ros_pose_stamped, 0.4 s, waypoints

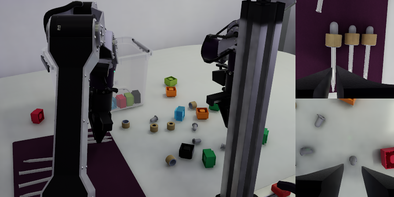R 234 -208 48, 0 0 -100, -2 -100 0, 28. L 357 116 26, 2 11 -99, 99 -15 0, 5. Camera -355 355 518, 79 -42 -46, -47 -88 0
right_pose: {position: {x: 0.2338, y: -0.2076, z: 0.0476}, orientation: {x: -1.000, y: 0.008, z: 0.001, w: 0.001}}
right_gripper: {position: 0.0277}
left_pose: {position: {x: 0.3568, y: 0.1157, z: 0.0261}, orientation: {x: -0.756, y: -0.652, z: -0.046, w: 0.036}}
left_gripper: {position: 0.0049}

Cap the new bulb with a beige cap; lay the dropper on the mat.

right_pose: {position: {x: 0.2334, y: -0.2075, z: 0.0482}, orientation: {x: -1.000, y: 0.010, z: -0.005, w: 0.004}}
right_gripper: {position: 0.0267}
left_pose: {position: {x: 0.3551, y: 0.1152, z: 0.0192}, orientation: {x: -0.756, y: -0.652, z: -0.045, w: 0.041}}
left_gripper: {position: 0.0000}
